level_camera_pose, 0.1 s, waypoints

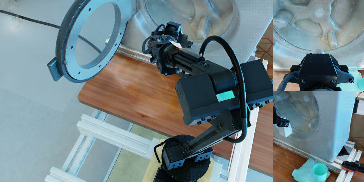R 100 527 482, 31 58 76, 92 1 -39, 30. Camera 709, 0 85 52, 100 -1 0
R525632370531558576592501461030

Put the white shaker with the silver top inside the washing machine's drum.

R528632375532557576592499462000
